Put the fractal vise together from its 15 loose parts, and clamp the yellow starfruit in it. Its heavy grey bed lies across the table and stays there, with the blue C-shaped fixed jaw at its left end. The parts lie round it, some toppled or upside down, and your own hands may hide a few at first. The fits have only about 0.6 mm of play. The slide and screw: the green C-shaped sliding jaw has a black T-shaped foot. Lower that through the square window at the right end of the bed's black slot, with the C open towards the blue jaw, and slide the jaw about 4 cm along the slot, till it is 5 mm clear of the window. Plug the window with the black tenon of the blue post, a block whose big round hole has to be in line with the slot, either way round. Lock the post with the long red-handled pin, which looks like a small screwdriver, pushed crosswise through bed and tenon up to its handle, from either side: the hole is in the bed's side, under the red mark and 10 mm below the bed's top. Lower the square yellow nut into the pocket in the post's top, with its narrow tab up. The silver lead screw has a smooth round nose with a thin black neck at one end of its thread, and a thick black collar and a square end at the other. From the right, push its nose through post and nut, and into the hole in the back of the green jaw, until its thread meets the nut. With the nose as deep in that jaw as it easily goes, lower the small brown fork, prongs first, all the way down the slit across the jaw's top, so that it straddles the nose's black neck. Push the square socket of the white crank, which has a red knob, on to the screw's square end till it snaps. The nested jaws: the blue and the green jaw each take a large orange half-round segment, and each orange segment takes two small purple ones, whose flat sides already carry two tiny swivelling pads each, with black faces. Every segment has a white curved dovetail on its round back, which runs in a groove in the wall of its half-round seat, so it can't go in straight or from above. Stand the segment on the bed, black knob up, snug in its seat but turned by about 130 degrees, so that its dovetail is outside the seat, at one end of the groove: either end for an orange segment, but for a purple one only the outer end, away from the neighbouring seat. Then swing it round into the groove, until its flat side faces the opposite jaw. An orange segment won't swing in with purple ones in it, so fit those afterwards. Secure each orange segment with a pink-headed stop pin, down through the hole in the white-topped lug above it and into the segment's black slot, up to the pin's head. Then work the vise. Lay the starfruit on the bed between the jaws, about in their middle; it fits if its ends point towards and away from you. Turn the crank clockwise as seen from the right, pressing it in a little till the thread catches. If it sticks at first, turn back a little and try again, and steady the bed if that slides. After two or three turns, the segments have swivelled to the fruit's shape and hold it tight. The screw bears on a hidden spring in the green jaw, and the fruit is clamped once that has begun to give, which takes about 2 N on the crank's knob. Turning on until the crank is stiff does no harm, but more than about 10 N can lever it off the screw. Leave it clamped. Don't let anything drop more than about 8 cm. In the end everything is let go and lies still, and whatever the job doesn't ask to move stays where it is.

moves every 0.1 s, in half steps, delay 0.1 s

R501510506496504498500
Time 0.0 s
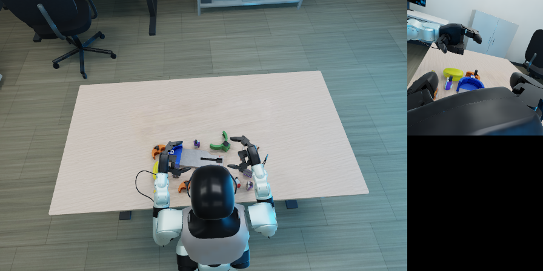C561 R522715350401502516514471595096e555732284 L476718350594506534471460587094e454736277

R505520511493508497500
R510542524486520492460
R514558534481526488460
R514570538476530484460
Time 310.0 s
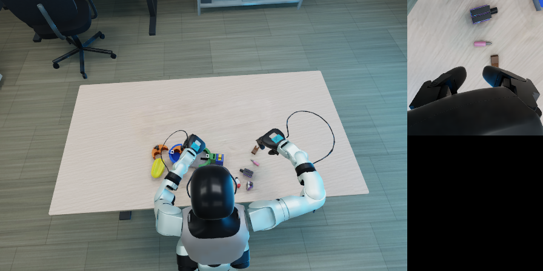C561 R565730359499600500425499567022e584689301 L481755375473592528574501568000e455727309

L504494502
L503496501
L503496501
L503496501
L503496501
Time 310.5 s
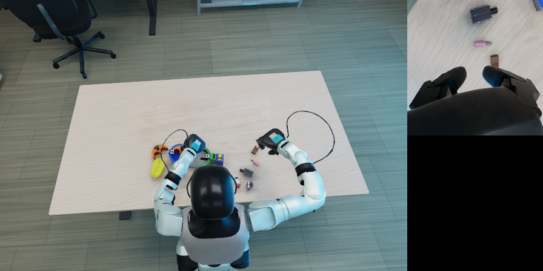C561 R565730359499600500425499567022e584689301 L481754375474592528574501568000e455726309

hold
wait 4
L497490499500498500500
L496478500499496498500
L488458500496490493534
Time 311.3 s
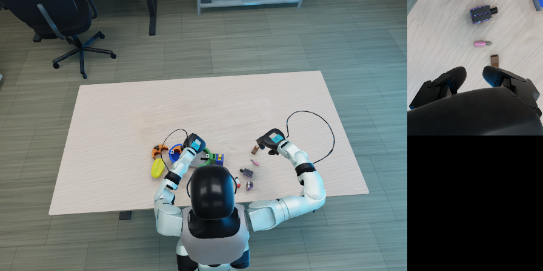C561 R565730359499600500425499567022e584689301 L482753375474592528573500568000e455726309

L479444501493484488534
L474450500489478483529
L472462501487474480519
L468480501486472478513
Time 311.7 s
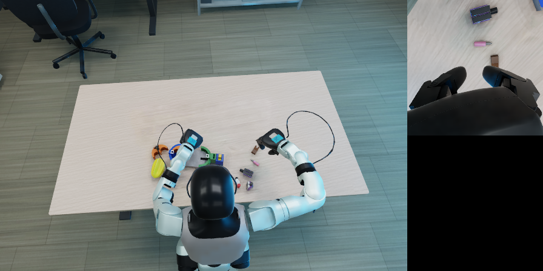C561 R565730359499600500425499567022e584689301 L479744375478595521567499575020e454725310

L467490504486472478510
L468500501486472478508
L469506503486474481506
L478506502489480486506
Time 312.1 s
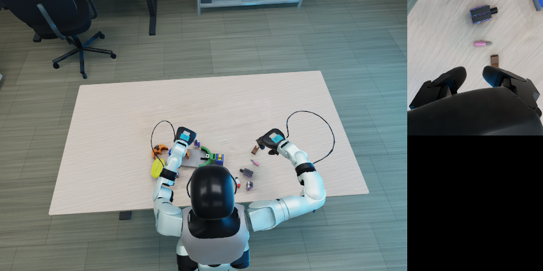C561 R565730359499600500425499567022e584689301 L474742376488599511554497584026e454724311

L481510500491484489505
L484510501494486490505
L484512501492486491505
L486516500493488493505
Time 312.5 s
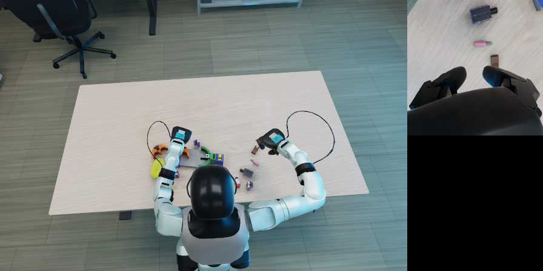C561 R565730359499600500425499567022e584689301 L471743376495600506545498589027e454724311

L487516498493490493505
L488516500494492494505
L493514500495494496505
L496510500497496499505
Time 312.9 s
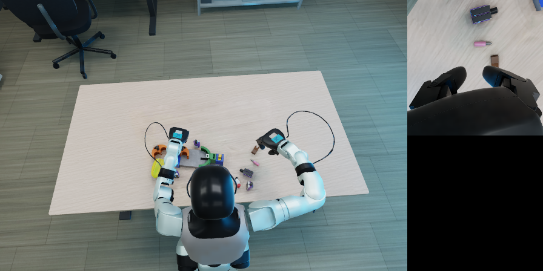C561 R565730359499600500425499567022e584689301 L469745376498600501540499592027e454724311

L497504499500498500505
L497504499500498500505
L500502500501500502505
L500504500501500502505
L499504498501500502505
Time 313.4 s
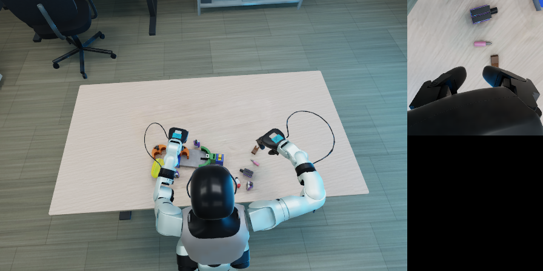C561 R565730359499600500425499567022e584689301 L468746376499600501539499592027e454724311

L499504498500500500505
L500502500500500500505
L500500500500500500505
L500500500500500500505
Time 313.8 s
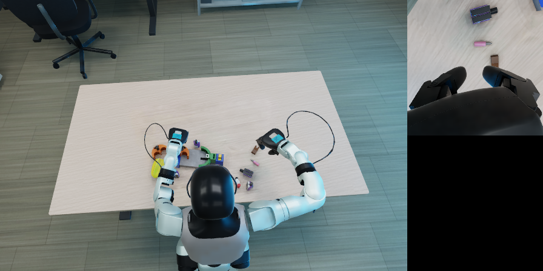C561 R565730359499600500425499567022e584689301 L468746376499600501539499592027e454725311

L498506501500500500505
L497510502500500500505
L495520503498500501505
L497522502498500501505
L497524502498500501505
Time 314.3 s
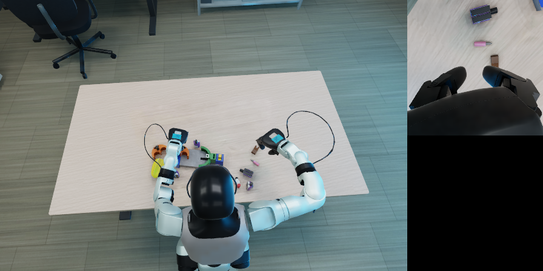C561 R565730359499600500425499567022e584689301 L468748376499600501539499592027e454725311

L498516501500500500505
L497516499498500501505
L499516498498500501505
L499518498498500501505
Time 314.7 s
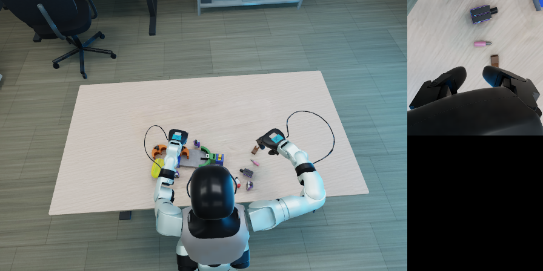C561 R565730359499600500425499567022e584689301 L468751377500600501539499592027e454725310

L500514500500500500505
L497512499501500502505
L497506499499500503471
L499504498499500503471
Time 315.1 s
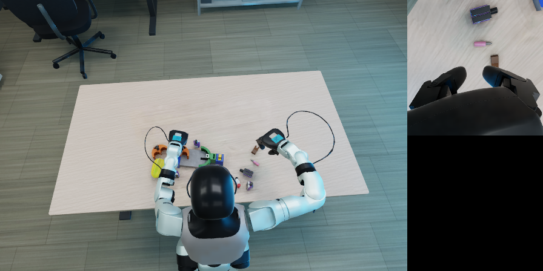C561 R565730359499600500425499567023e584689301 L468753377500600501538499592024e455725310

L500502500498500501481
L500502500500500500490
L500502500500500500490
L500502500500500500490
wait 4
L501502497500504500490
hold
L504502495500510500490
